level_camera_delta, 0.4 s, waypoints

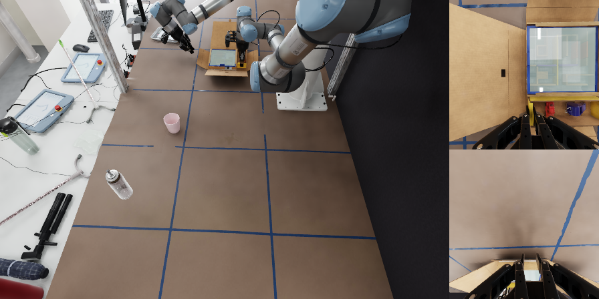R -211 965 1433, 57 82 -3, 6 0 100, 30. L 97 975 1306, 0 100 0, 6 0 100, 10. Camera 1020, 0 82 57, 100 1 0

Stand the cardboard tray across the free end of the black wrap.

R500500500500500500501 L501508499500500500490
